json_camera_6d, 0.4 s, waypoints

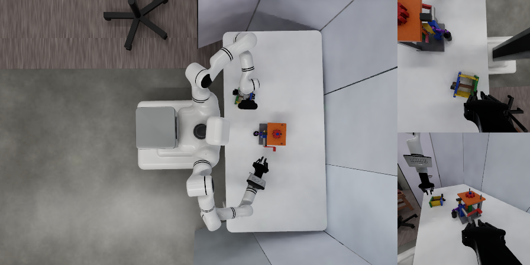R 361 151 1902, 41 -77 49, 89 46 -2, 12. L 229 -214 1919, -5 2 100, -100 -2 -5, 12. Camera 2007, 0 -3 -100
{"right": {"position": [0.361, 0.151, 1.902], "rotation": [0.213, -0.446, -0.870, 0.887, 0.460, -0.019], "gripper": 0.012}, "left": {"position": [0.229, -0.214, 1.919], "rotation": [-0.014, 1.000, -0.022, -0.999, -0.015, -0.046], "gripper": 0.012}}

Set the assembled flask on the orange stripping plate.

{"right": {"position": [0.361, 0.151, 1.902], "rotation": [0.212, -0.446, -0.870, 0.888, 0.460, -0.019], "gripper": 0.011}, "left": {"position": [0.228, -0.222, 1.933], "rotation": [-0.249, 0.968, -0.030, -0.969, -0.248, 0.007], "gripper": 0.011}}
